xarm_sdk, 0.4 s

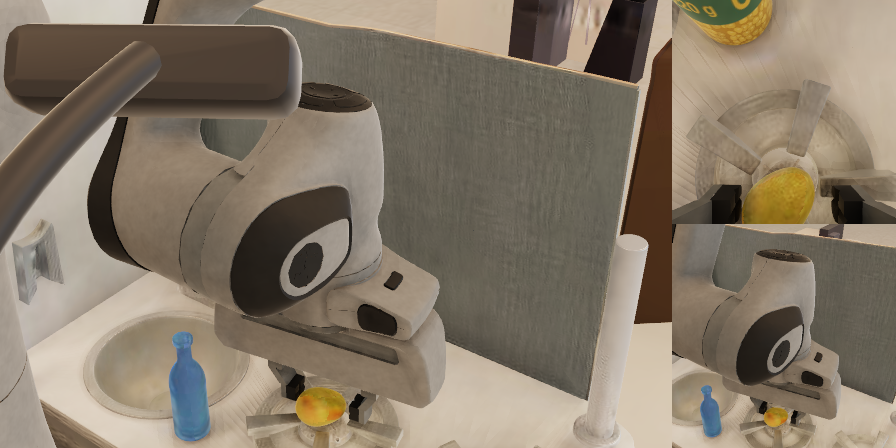R 313 -32 41, 0 0 -100, 18 -98 0, 51. Camera -170 -389 590, 69 49 -53, 58 -81 0
arm.set_servo_cartesian([313.3, -32.5, 41.0, 180.0, 0.0, 10.1])
arm.set_gripper_position(556)

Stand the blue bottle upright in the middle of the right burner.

arm.set_servo_cartesian([301.1, -12.3, 111.2, 180.1, 4.7, 10.0])
